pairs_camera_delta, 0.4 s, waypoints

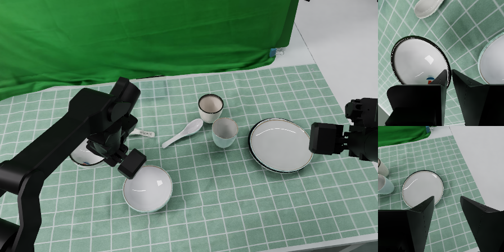R 342 28 657, 7 -6 100, 99 9 -6, 42. L -205 75 740, -24 42 87, 81 58 -6, 7. Camera 758, 0 -57 -82

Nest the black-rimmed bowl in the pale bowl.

R: position x=+0 y=+0 z=+0 grip=+1 | L: position x=+106 y=+69 z=-54 rotation rx=-0.2 ry=+15.0 rz=+21.6 grip=-7
